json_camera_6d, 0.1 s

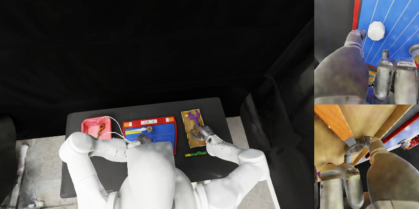R 265 200 1317, -47 21 86, -31 87 -39, 41, tips -53 -69 198, -49 -120 198, -26 -77 96, -8 -80 90, 10 -87 79. L -66 283 1220, 0 44 90, 38 -83 41, 57, tips -53 63 196, -52 129 197, -25 79 99, -6 81 93, 14 87 83. Camera 1295, -1 -43 -90
{"right": {"position": [0.265, 0.200, 1.317], "rotation": [0.827, 0.449, 0.340, -0.312, 0.868, -0.386], "gripper": 0.041, "thumb": [-0.053, -0.069, 0.198], "index": [-0.049, -0.120, 0.198], "middle": [-0.026, -0.077, 0.096], "ring": [-0.008, -0.080, 0.090], "little": [0.010, -0.087, 0.079]}, "left": {"position": [-0.066, 0.283, 1.220], "rotation": [-0.924, -0.344, 0.167, 0.382, -0.831, 0.405], "gripper": 0.057, "thumb": [-0.053, 0.063, 0.196], "index": [-0.052, 0.129, 0.197], "middle": [-0.025, 0.079, 0.099], "ring": [-0.006, 0.081, 0.093], "little": [0.014, 0.087, 0.083]}}

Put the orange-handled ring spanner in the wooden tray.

{"right": {"position": [0.265, 0.200, 1.317], "rotation": [0.826, 0.449, 0.340, -0.313, 0.868, -0.386], "gripper": 0.051, "thumb": [-0.053, -0.069, 0.198], "index": [-0.049, -0.120, 0.198], "middle": [-0.026, -0.077, 0.096], "ring": [-0.008, -0.080, 0.090], "little": [0.010, -0.087, 0.079]}, "left": {"position": [-0.066, 0.285, 1.224], "rotation": [-0.924, -0.344, 0.165, 0.382, -0.831, 0.405], "gripper": 0.059, "thumb": [-0.053, 0.064, 0.196], "index": [-0.052, 0.129, 0.197], "middle": [-0.025, 0.079, 0.099], "ring": [-0.006, 0.081, 0.093], "little": [0.014, 0.087, 0.083]}}
